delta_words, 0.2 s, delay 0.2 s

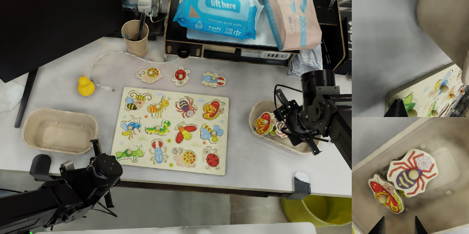R 283 772 317, -6 96 26, 51 25 -82, 24. L -143 831 242, 16 76 63, -15 -61 78, 0. Camera 850, 2 91 40, 100 -2 0

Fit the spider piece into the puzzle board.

R right 21 away 4 tipaway 2 ccw 5 tipright 1 open 1 L right 0 tipaway 0
